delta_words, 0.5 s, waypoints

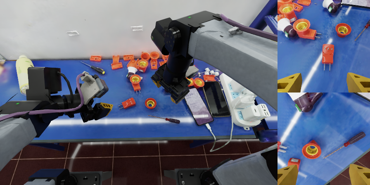R 102 426 228, 0 100 -2, 64 -1 -77, 60. L -107 436 201, 71 58 40, 50 -1 -87, 51. Camera 546, 1 89 46, 100 -1 0

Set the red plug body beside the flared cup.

R right 2 up 4 near 1 ccw 1 L up 1 away 1 tipaway 0 open 1
